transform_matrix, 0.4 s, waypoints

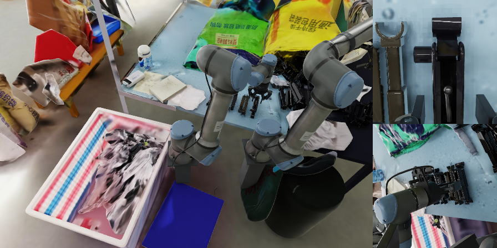R 206 -592 1213, 38 64 -66, -44 -51 -74, 88. L 319 -250 821, 1 0 -100, -36 -93 0, 46. Camera -750 211 1968, 62 -2 -79, -3 -100 0
right matrix: 0.812 -0.439 0.385 0.206 -0.577 -0.506 0.641 -0.592 -0.086 -0.742 -0.664 1.213; gripper: 0.088
left matrix: 0.934 -0.358 0.010 0.319 -0.358 -0.934 -0.003 -0.250 0.011 -0.001 -1.000 0.821; gripper: 0.046

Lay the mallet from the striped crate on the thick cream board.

right matrix: 0.812 -0.439 0.385 0.206 -0.577 -0.506 0.641 -0.591 -0.087 -0.742 -0.664 1.213
left matrix: 0.934 -0.358 0.003 0.319 -0.358 -0.934 -0.006 -0.250 0.004 0.004 -1.000 0.839
